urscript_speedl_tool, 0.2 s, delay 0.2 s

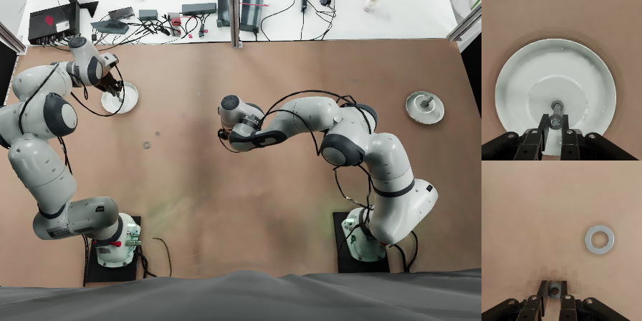R -45 1288 548, 1 100 -1, 100 -1 3, 19. L -615 1231 771, 0 100 -1, 100 0 3, 19. Camera 1309, 0 95 33, 100 1 0

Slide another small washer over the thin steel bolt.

speedl(in_tool([0.000, 0.000, 0.000, 0.00, 0.00, 0.00]), a=5) # right
rq_move(255) # right
speedl(in_tool([0.000, 0.000, 0.000, 0.00, 0.00, 0.00]), a=5) # left
rq_move(255) # left
